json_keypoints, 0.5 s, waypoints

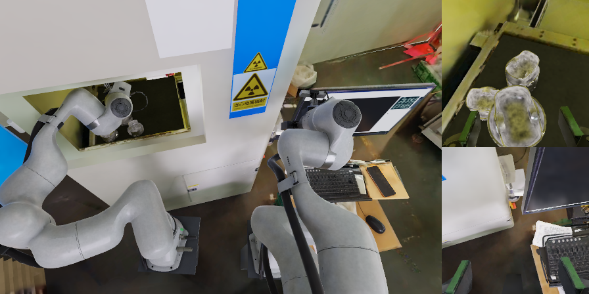R 349 -279 626, 46 1 -89, 3 -100 0, 86. L 550 525 504, 62 48 -61, 62 -78 2, 81. Camera -154 7 1365, 48 0 -88, 5 -100 2
{"right": {"points": [293.2, -280.7, 732.2, 347.5, -226.1, 626.1, 350.2, -331.7, 625.7]}, "left": {"points": [475.3, 466.9, 577.6, 581.4, 485.8, 504.7, 518.6, 564.3, 503.1]}}

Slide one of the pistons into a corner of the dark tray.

{"left": {"points": [472.0, 467.6, 575.2, 578.2, 487.1, 502.7, 517.4, 566.9, 504.5]}}
